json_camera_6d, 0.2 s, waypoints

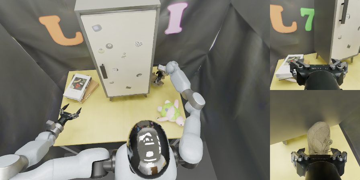R 192 -113 1449, -34 20 92, 28 -91 30, 95. L -437 114 1095, 31 -64 71, 95 26 -18, 101. Camera 1315, -2 -53 -85
{"right": {"position": [0.192, -0.113, 1.449], "rotation": [-0.899, -0.359, -0.253, 0.278, -0.911, 0.305], "gripper": 0.095}, "left": {"position": [-0.437, 0.114, 1.095], "rotation": [0.069, -0.725, -0.685, 0.948, 0.262, -0.182], "gripper": 0.101}}

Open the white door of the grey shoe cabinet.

{"right": {"position": [0.206, -0.124, 1.409], "rotation": [-0.905, -0.343, -0.251, 0.262, -0.916, 0.305], "gripper": 0.095}, "left": {"position": [-0.437, 0.113, 1.095], "rotation": [0.073, -0.725, -0.685, 0.947, 0.266, -0.181], "gripper": 0.101}}
